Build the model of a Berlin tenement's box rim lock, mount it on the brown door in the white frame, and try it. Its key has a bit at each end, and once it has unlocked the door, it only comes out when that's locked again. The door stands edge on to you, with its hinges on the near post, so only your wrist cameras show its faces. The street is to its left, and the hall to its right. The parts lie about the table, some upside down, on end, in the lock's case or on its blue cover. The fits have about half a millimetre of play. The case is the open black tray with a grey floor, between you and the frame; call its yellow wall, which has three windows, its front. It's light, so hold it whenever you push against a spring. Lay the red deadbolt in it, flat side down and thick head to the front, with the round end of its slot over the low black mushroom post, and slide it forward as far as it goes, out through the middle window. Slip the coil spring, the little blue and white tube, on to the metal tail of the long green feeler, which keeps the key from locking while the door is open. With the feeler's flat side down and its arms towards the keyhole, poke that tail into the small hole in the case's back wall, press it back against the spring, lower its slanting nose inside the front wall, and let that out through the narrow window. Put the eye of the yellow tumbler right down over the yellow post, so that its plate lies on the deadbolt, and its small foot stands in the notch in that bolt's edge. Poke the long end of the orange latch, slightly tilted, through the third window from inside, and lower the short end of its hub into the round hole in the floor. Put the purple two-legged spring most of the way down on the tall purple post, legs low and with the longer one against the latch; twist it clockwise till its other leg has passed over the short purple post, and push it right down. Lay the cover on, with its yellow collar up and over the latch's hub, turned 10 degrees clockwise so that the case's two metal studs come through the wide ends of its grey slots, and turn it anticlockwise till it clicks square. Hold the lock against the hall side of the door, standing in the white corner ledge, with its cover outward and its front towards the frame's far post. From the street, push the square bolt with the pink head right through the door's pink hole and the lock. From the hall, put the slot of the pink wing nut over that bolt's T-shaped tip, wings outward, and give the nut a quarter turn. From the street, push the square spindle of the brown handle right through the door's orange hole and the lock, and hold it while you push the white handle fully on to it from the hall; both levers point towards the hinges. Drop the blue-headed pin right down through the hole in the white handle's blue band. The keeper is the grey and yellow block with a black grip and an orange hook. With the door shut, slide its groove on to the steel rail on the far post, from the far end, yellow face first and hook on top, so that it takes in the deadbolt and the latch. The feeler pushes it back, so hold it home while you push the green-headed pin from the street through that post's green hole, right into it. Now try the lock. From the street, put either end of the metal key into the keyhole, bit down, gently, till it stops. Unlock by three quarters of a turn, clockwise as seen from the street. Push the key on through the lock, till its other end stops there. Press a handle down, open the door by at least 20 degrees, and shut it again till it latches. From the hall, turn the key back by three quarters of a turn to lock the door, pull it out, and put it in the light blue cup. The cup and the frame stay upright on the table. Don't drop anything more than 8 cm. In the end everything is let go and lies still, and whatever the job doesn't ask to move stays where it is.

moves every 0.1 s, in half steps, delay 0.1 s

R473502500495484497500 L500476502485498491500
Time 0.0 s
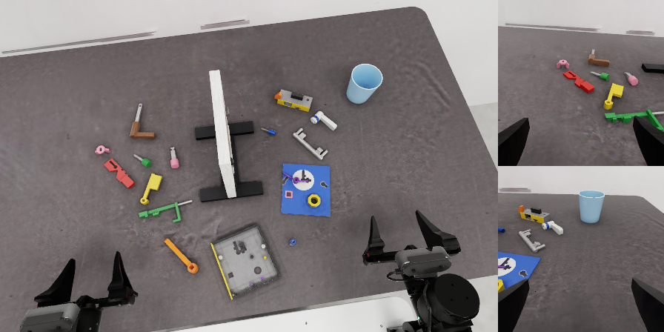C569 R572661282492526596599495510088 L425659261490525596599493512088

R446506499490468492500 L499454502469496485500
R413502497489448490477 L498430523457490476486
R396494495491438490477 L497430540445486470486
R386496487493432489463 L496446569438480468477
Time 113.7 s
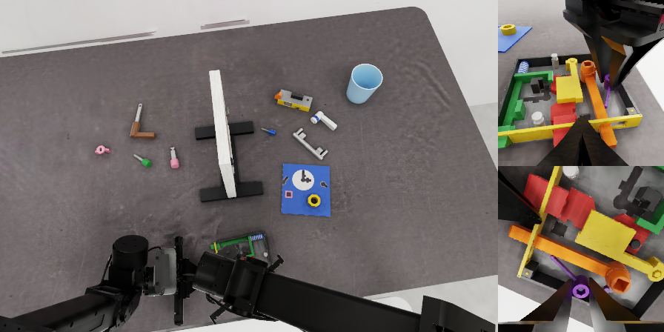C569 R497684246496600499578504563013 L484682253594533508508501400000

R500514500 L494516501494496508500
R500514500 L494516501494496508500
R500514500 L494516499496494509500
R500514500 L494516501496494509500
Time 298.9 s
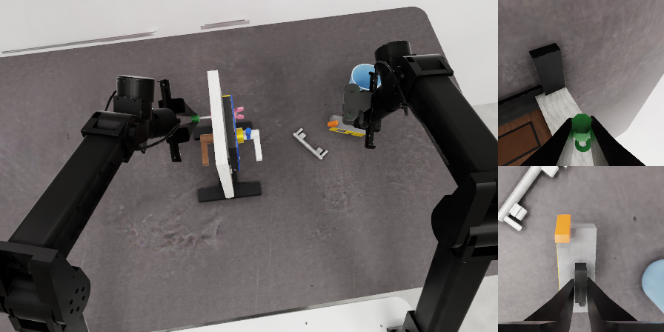C569 R561672340481597517514485598010 L468665340544575549490450586015

R409464590525518550490
R405462589523516552490
R402460586522510556491
R398458581523506558491
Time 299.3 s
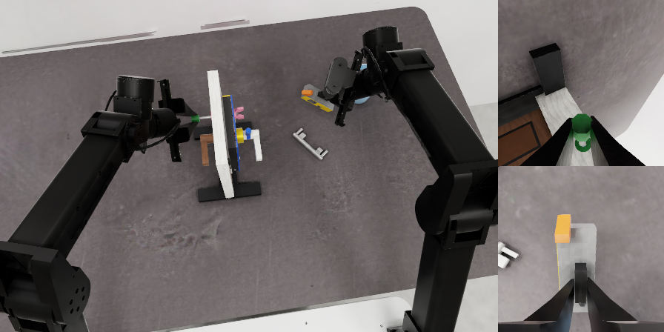C569 R543668358454582535532478592010 L468665340544575549490450586015

R392454572520500563490
R389450567518496566490
R382444548513486569490
R380440532511480571491
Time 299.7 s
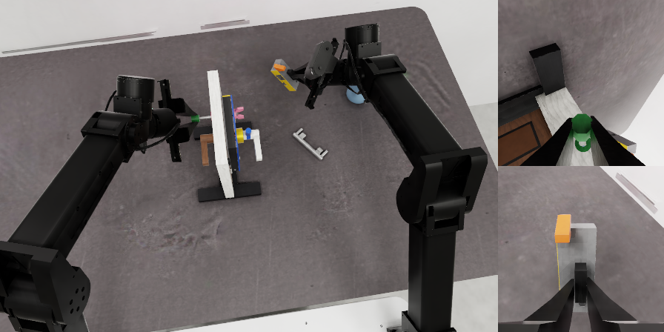C569 R523664370428555541539484591010 L468665340544575549490450586015

R380440499507464570490
R383442475505454569490
R397458443502442559491
R412474421502434549491
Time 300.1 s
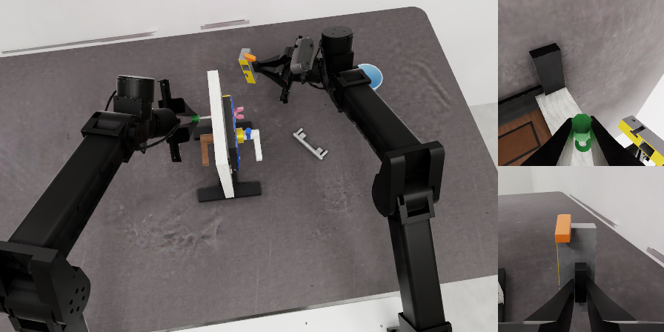C569 R504658370406522527526495596010 L468665340544575549490450586015

R442486415501444531491
R466494420502458516491
R488488441504478507491
R498486459505494505491
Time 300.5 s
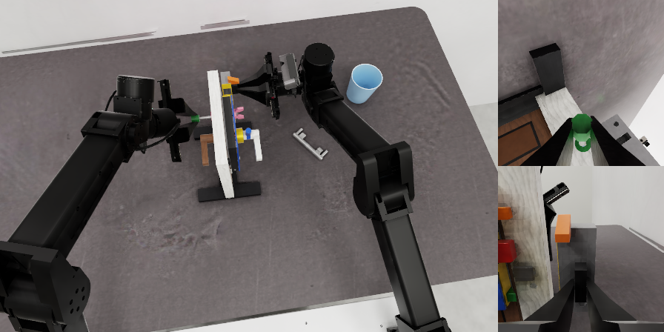C569 R491659353401499489489501599010 L468665340544575549490450586015

R500478484505502503491
R498472499507502504491
R497478505505502503491
R499482506
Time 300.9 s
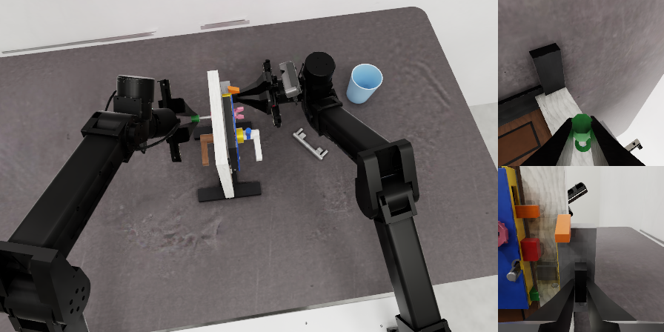C569 R492658349401498487487500599010 L468665340544575549490450586015

R499486506
R499488506
R499490504
R499492504
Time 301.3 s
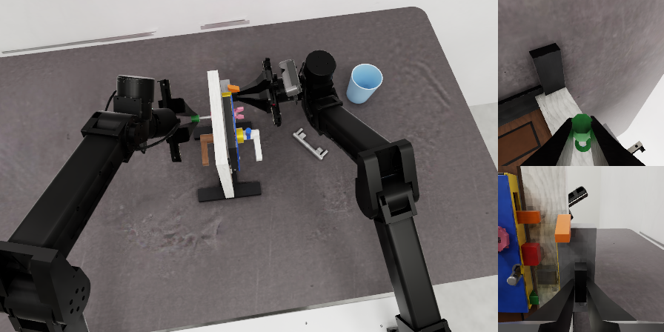C569 R492657349401498486486499599010 L468665340544575549490450586015

R499494502
R500496502
hold
hold
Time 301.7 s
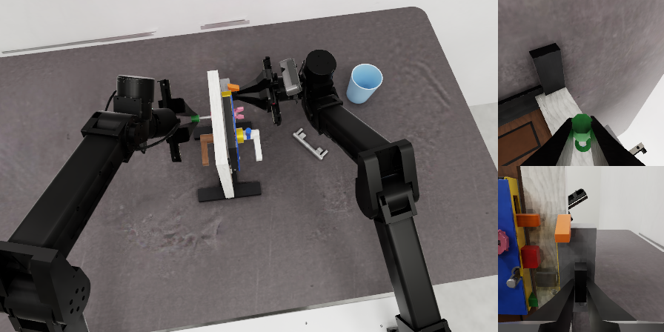C569 R492656349401497487487498599010 L468665340544575549490450586015

R500502498500504500491 L500502502
R501502496502508500491 L499502504501500498490
R499500496504506499491 L499502504
R498496499
hold
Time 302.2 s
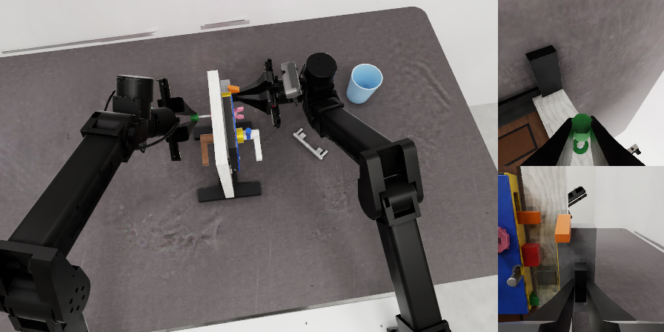C569 R492657349401498490490498599010 L468665340544575550489449585015

L504502499
L504502499
L503502497
hold
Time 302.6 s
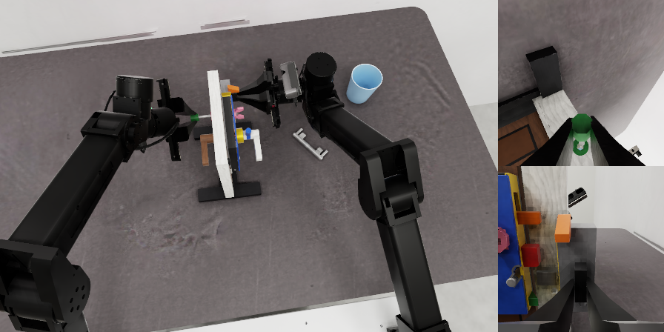C569 R492657349400498490490497599010 L468665340544575550489449585015

hold
hold
hold
hold
L502496500
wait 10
L506498501
L513498501
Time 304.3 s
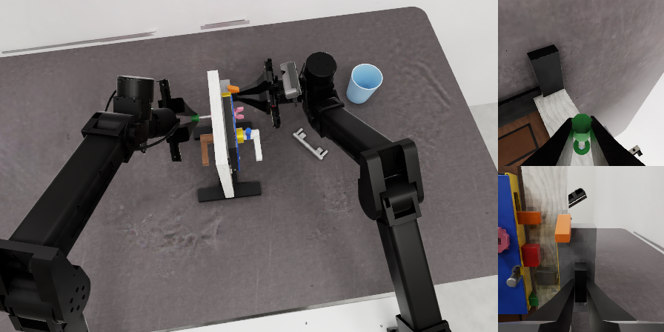C569 R492657349400498490490497599010 L468665340544575550489450586015

L515500501
L515502502
L515502502
L519502502
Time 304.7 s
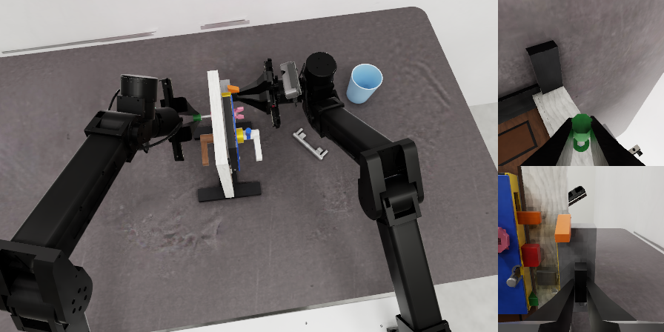C569 R492657349400498490490497599010 L469665340543575550489450586015

L521502503
L519500503
L515500502
L511500501
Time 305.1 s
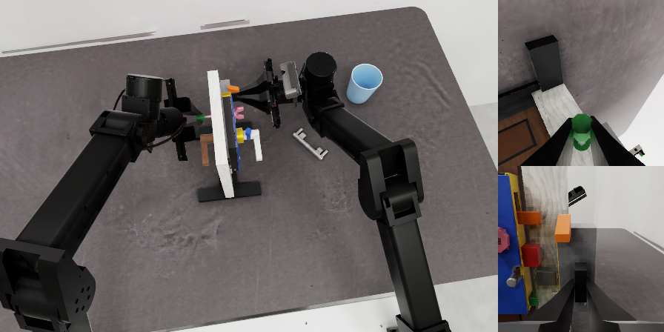C569 R492657349400498490490497599010 L471665340542576550489450586015

L511500501
L511500501
L511500501
L509500502
L507500502
hold
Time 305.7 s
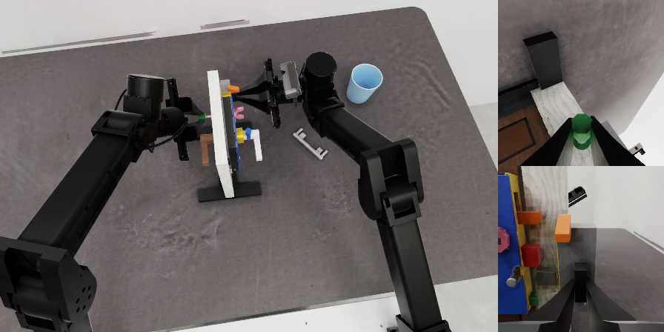C569 R492657349400498490490497599010 L472665341543575550489450586015

hold
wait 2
R500500498 L500500500502500501490
R499500494 L500498500
R498500492
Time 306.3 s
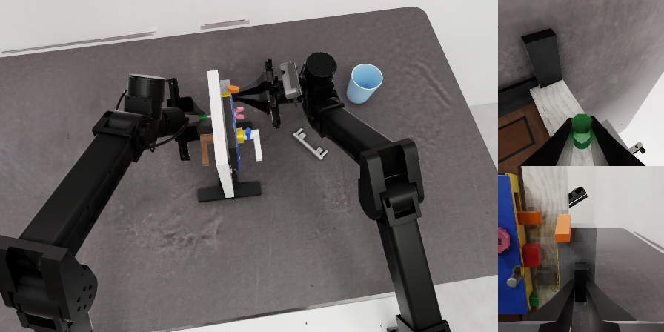C569 R492657349400498490490498600010 L473665341544575550489449585015

R500498492 L496498499
R500500492 L496500499
R500500492 L496500499
R501500494 L496500499
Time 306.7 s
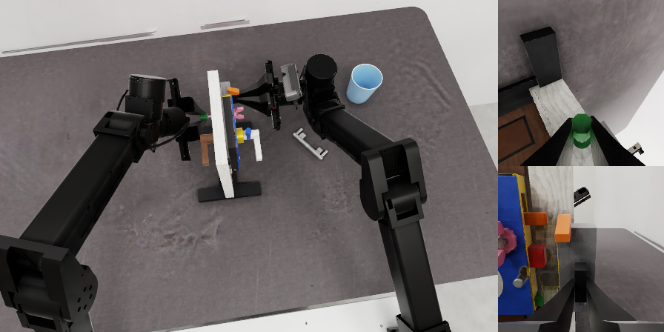C569 R492657347400498491491498600010 L473665341544574550489449585015

hold
hold
hold
hold
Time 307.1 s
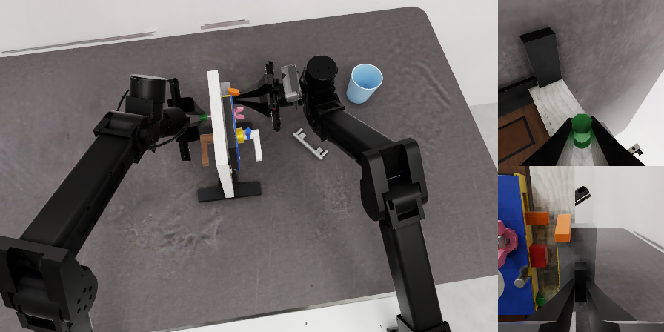C569 R492657347400498491491498600010 L473665341544575551489448585015

R498500492
R497500486500498500491 L498498500
R495500489
R495500487500496500491
R496500483
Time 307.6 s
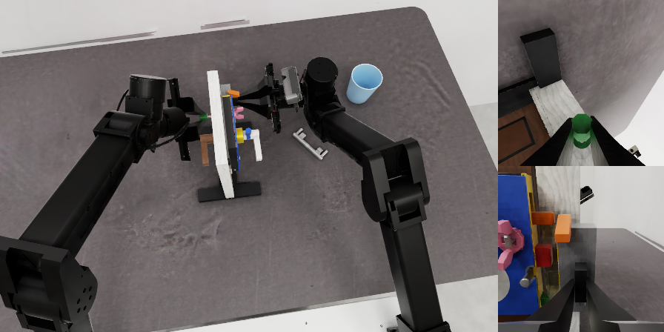C569 R492657346400498491491498600010 L473665341543575550490449585015

R495500479 L502498500
R495500479
R493500479500494500491 L503496503
R491500480500492500491 L501496504501500498490
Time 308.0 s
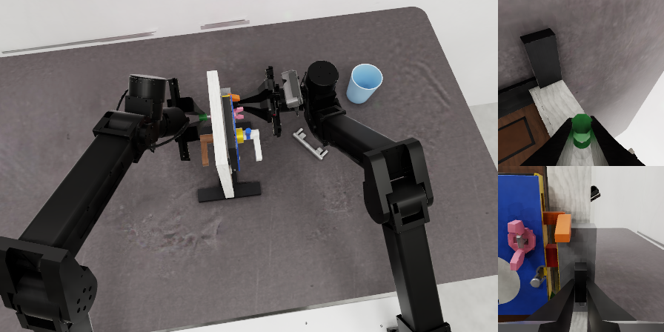C569 R492657343400498491491498600010 L473665340543575550490449585015

R490502476500490498491 L501494506
R489502474500488498491 L502494510
R490502467500486500491 L503492512506500499490
R489502464500484500491 L501490514508498498490
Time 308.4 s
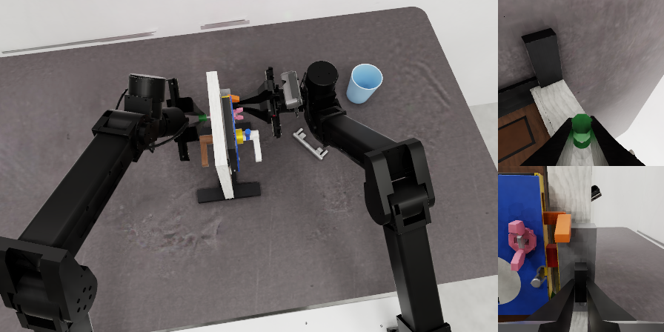C569 R492657343400499491491498600010 L472665340543576549490450586015

R486502458500482500491 L502488516508498498490
R485504456500480500491 L500488516510498498490
R484504452500478500491 L498488519510498498490
R483504447500476500491 L499486521510496500490
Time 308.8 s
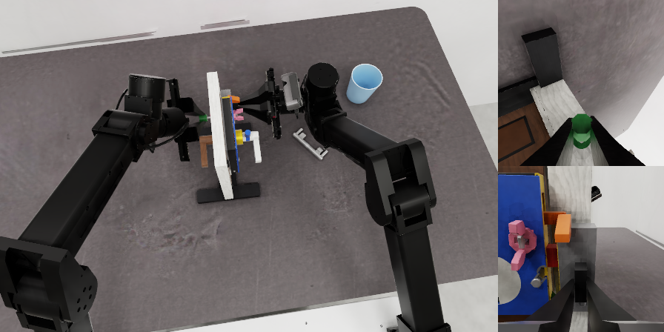C569 R492657343400499492492498600009 L473665340544576549490450586015

R481504441500472498491 L498484523510496500490
R481504441500472498491 L498482523512496499490
R483504449498474500491 L499486521510496500490
R485502454498476500491 L498488519510496500490
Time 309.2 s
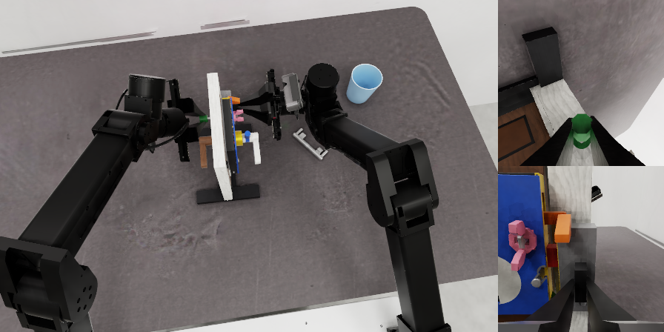C569 R492657342400499493493498600010 L473665340544576548490451586015

R488502460500478500491 L500490516508496500490
R488502462500478500491 L500490516508496500490
R490502467500482500491 L501492514508496498490
R493502473500484500491 L502496510506498499490
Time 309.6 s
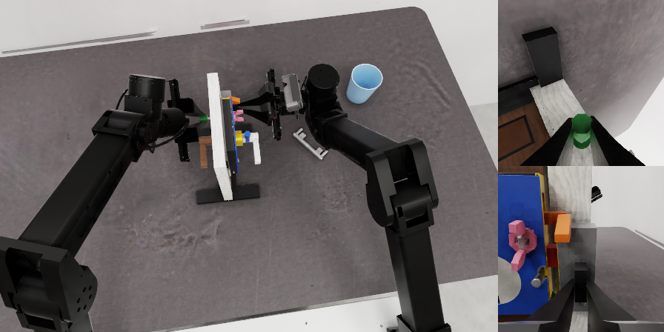C569 R492657342400499493493498600010 L473665340544576548490451586015

R494502477500486500491 L502498508
R495500479500488500491 L501498506504498499490
R495500479500486500491 L501496506
R495502479500486500491 L501498506
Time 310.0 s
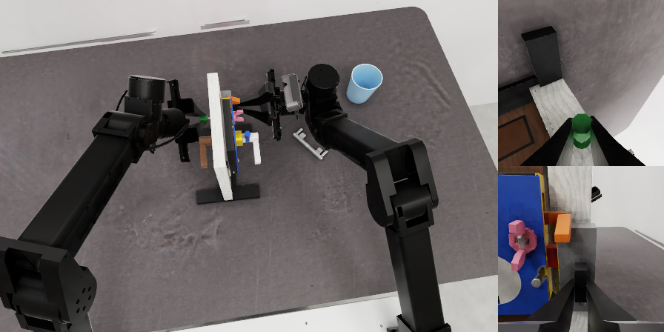C569 R492657342400499493493498600010 L473665340545575549490450586015

R495502479500488500491 L501498506
R495500479500488500491 L499498506
R495500479500488500491 L500498508
R495502479500488500491 L501496506
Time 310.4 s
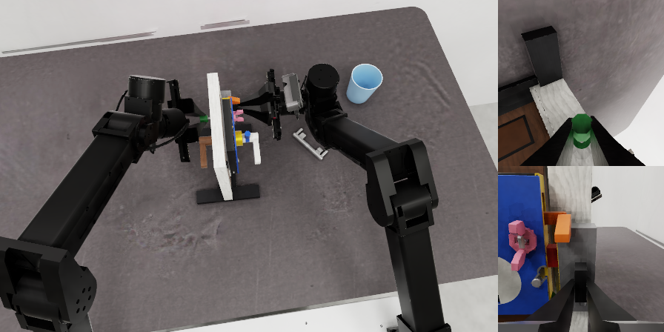C569 R492657342400499493493498600010 L473665340545575549490450586015

R495502481500488500491 L499498506
R495500481500488500491 L499498506
R497500488500494500490 L499496506
R495500497 L499498506
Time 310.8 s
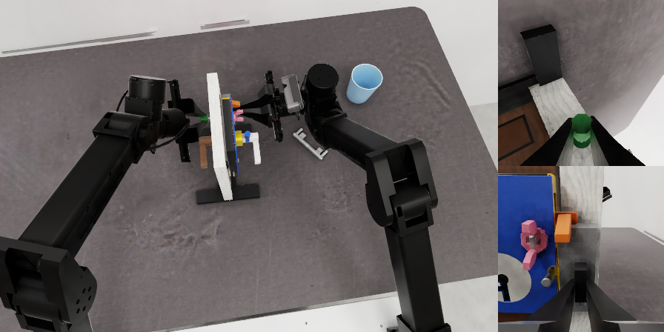C569 R492657340401499488488498599010 L473665340545575549490450586015

R495500497 L498498507
R497500497 L498498507
R497500497 L499498504
R497500497 L499498504
R494500493 L505498503
R493500489500498500490 L511496501
R492502485500496498491 L514496499502502501490
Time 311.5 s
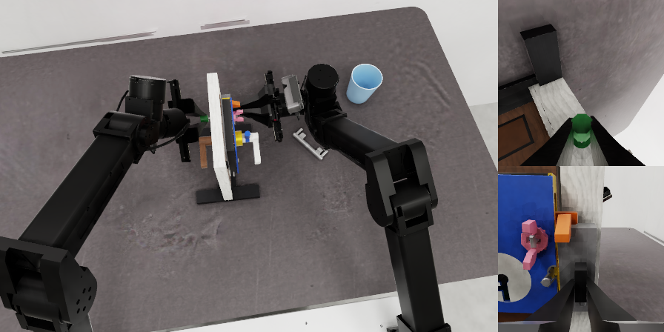C569 R492657340401499488488498599010 L473665340545575549490450586015

R492500483 L510498498
R492500485 L512498497
R491500490500496500491 L516498496
R491500488 L514498497
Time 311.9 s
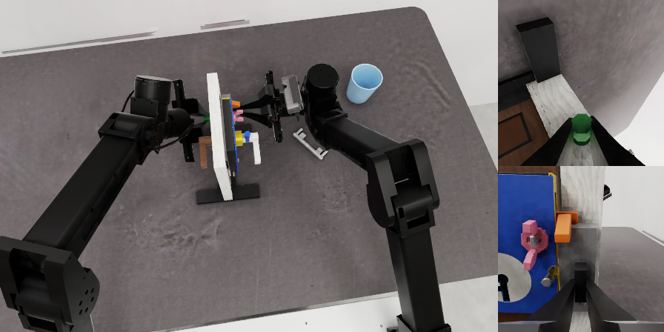C569 R492657340401499489489497599010 L475665340544575550490449585015

R491500490 L516498496
R492500494500498500491 L518496498497504497490
R492500494 L518496498497504497490
R492500494 L514498497499504496490
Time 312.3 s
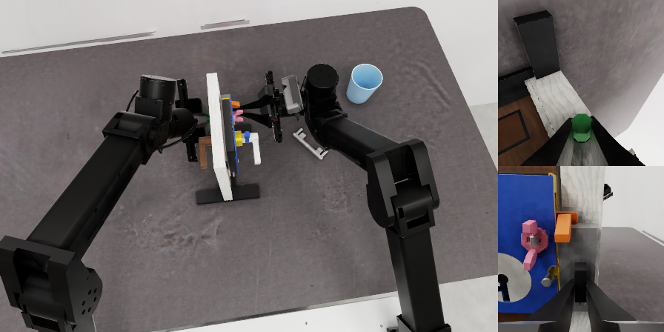C569 R492657340401499489489497599010 L477665340543575550490449585015

R492500494 L509498496
R492500494 L509498496
R492500494 L509498496
R492500494 L510496498
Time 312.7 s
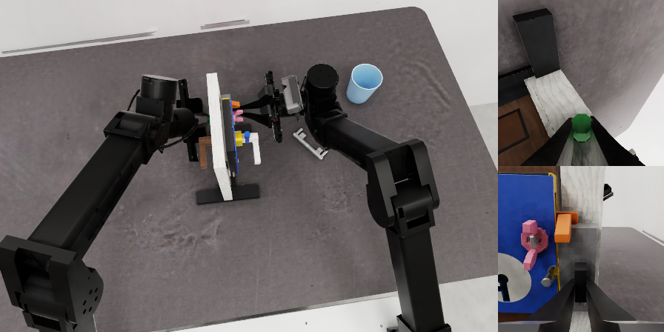C569 R492657340401499489489497599010 L477665340543575550490449585015

R492500494 L509498496
R492500494 L509498496
R492500494 L510498498
R498500499 L511496501499502496490
R500500502 L512496507499498496490
R501500506 L513496509
R504500509 L513496509
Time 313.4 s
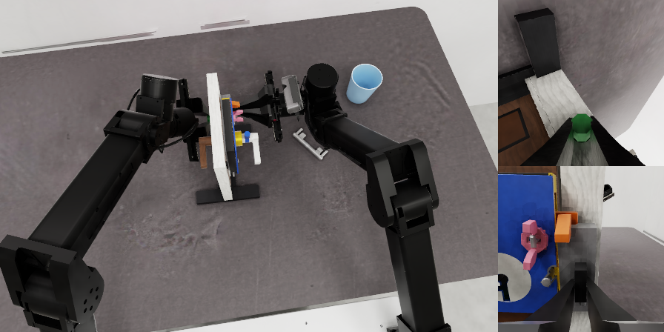C569 R492657340401499488488497599010 L477665340543576549490450586015

R508498515 L513496509
R510498516 L513496509
R509500512 L512494507
R509498510 L512494507
